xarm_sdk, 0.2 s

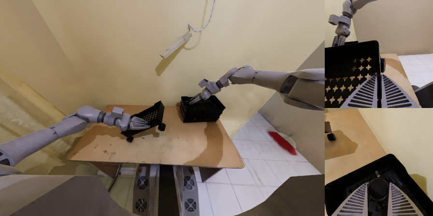R 533 -225 174, 27 55 -79, 89 -45 -1, 45. L 250 116 207, 1 -95 -30, -100 1 -8, 6. Base. Camera -108 24 670, 75 0 -67, 0 -100 0
right.set_servo_cartesian([532.8, -224.5, 174.5, -179.4, -37.5, 62.9])
right.set_gripper_position(316)
left.set_servo_cartesian([249.8, 116.4, 206.5, -165.2, -71.6, -104.8])
left.set_gripper_position(40)
base.move(0.0, 0.0, 0.0)

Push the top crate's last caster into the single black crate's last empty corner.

right.set_servo_cartesian([526.3, -227.7, 210.9, -179.3, -39.0, 62.4])
right.set_gripper_position(168)
left.set_servo_cartesian([249.8, 116.4, 206.5, -165.1, -71.6, -104.8])
left.set_gripper_position(0)
base.move(-0.2, 0.0, 0.0)
